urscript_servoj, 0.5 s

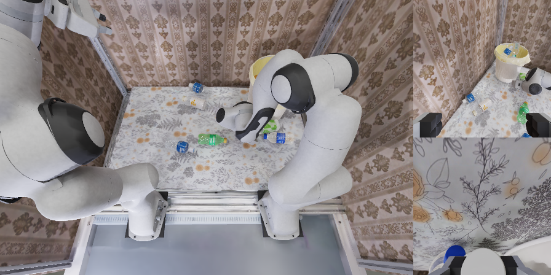R joints 9 23 14 -143 -69 126 28, 389 -233 51, 15 -69 -71, 98 21 1, 29. L joints 17 -20 5 -112 -47 95 133, 478 355 600, 34 -66 -66, -89 -46 1, 77. Camera -169 6 952, 49 2 -87, 0 -100 -3
servoj([0.1606, 0.3968, 0.2510, -2.4883, -1.2105, 2.1968, 0.4939]) # right
rq_move(160) # right
servoj([0.3046, -0.3433, 0.0892, -1.9509, -0.8156, 1.6628, 2.3211]) # left
rq_move(4) # left

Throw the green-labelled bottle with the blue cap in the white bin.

servoj([0.2101, -0.0449, 0.4180, -2.5328, -0.5754, 2.0511, 0.2293]) # right
rq_move(175) # right
rq_move(1) # left
